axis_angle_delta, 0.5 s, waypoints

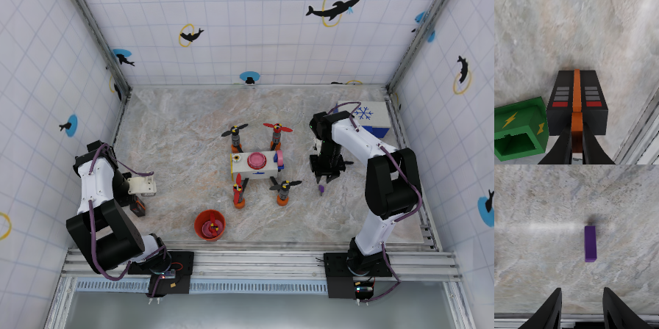R 257 -213 86, -22 -1 -98, 2 -100 0, 29. L 176 408 96, -1 2 -100, -96 -27 0, 7. Camera -172 14 950, 49 2 -87, 1 -100 -2

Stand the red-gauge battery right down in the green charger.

right position: 0.0 0.0 0.0; gripper: 3.0
left position: 0.4 0.6 4.6; rotation: -0.36 -0.28 0.89 3.7; gripper: 0.0
